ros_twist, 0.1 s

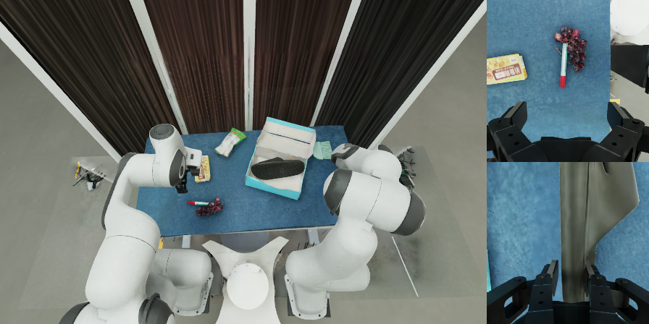R 417 -445 92, 4 19 -98, -27 -94 -19, 26. L 324 251 313, -1 1 -100, -100 -1 1, 85. Camera -87 -5 1213, 48 3 -88, 2 -100 -2

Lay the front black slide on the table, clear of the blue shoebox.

right_twist: {linear: {x: -0.002, y: -0.008, z: 0.051}, angular: {x: 0.00, y: 0.00, z: 0.00}}
right_gripper: {position: 0.059}
left_twist: {linear: {x: 0.000, y: 0.000, z: 0.000}, angular: {x: 0.00, y: 0.00, z: 0.00}}
left_gripper: {position: 0.085}
